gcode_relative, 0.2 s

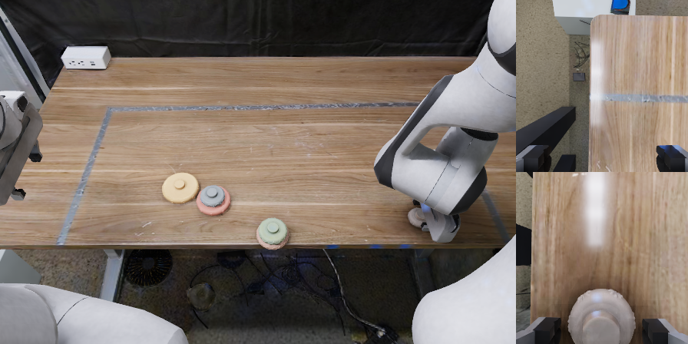R 361 -344 30, 0 1 -100, 100 0 0, 58. L 342 487 224, 0 0 -100, 100 0 0, 77. Camera -98 54 781, 62 -1 -79, -2 -100 0

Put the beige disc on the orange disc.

T1 G91 G1 X-0.2 Y-0.6 Z0.2 A0.0 B0.0 C0.0 S57.4
T2 G91 G1 X0.0 Y0.0 Z0.0 A0.0 B0.0 C0.0 S78.0
